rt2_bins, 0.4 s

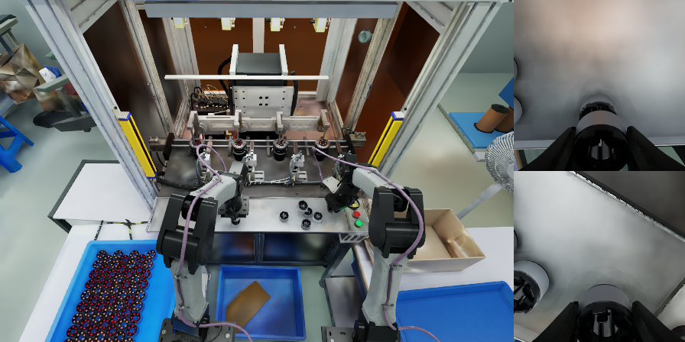R 429 -211 43, 11 9 -99, 53 -85 -2, 34. L 371 156 62, 16 0 -99, 3 -100 1, 34. Camera -103 60 876, 64 3 -77, 5 -100 0

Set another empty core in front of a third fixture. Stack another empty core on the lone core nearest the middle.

0 128 127 118 128 129 120 187 128 128 123 128 128 128 177
